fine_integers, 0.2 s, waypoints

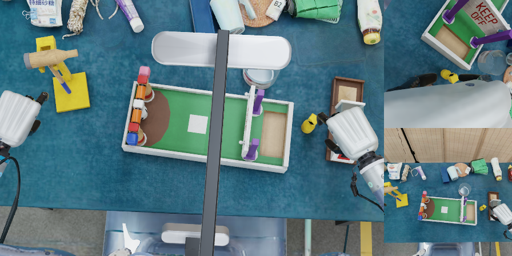R 357 -287 161, 18 41 -89, 80 46 38, 36, tips -7 93 120, -23 120 145, -25 79 89, -39 79 74, -58 82 68. L 356 372 208, 39 -31 -87, 80 -34 49, 50, tips 5 88 129, 24 130 146, 24 77 86, 39 75 74, 56 75 66. Camera 32 7 1244, 28 2 -96, 6 -100 0
35678,-28712,16077,-14483,-26512,-7172,3584,-707,9311,11956,-2267,12029,14468,-2469,7914,8859,-3902,7913,7366,-5751,8211,6790,35633,37212,20824,22233,14204,2355,5002,515,8826,12900,2362,12977,14596,2409,7727,8629,3948,7487,7431,5626,7540,6591

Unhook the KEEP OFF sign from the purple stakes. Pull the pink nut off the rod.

36841,-24617,16372,-11303,-28710,-5369,3369,-708,9306,11962,-2267,12037,14470,-2469,7914,8859,-3902,7913,7366,-5751,8211,6790,38576,33839,20684,24679,12066,3156,4775,515,8826,12901,2362,12978,14596,2409,7727,8629,3948,7487,7430,5626,7540,6590
